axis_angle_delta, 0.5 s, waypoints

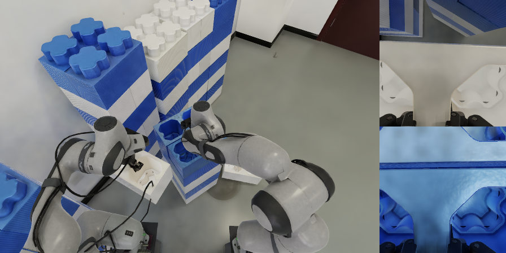R 433 -31 766, 0 -1 -100, 58 -82 0, 28. L 249 265 896, 0 0 -100, -42 -91 0, 28. Camera -87 -13 1752, 55 3 -83, 4 -100 -1

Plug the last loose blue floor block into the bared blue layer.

right position: 0.0 0.2 1.6; rotation: 0.69 -0.28 0.66 0.7; gripper: 6.8
left position: -0.1 0.0 0.1; rotation: 0.57 -0.82 -0.09 0.4; gripper: 0.0
